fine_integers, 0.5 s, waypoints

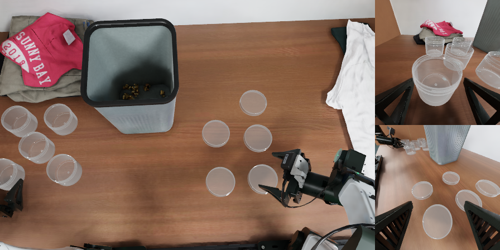R 204 -187 100, 43 79 -43, 88 -47 0, 94. L 221 545 38, 96 -17 -22, -16 -98 9, 95. Camera 26 37 922, 36 -1 -93, -4 -100 0
20389,-18734,10010,-19556,-11676,-12318,9432,22065,54512,3755,23305,-1009,18430,9454

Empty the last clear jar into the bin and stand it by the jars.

20356,-18833,9962,-19515,-11575,-12261,9520,18303,55475,10555,23703,-1796,18743,9520
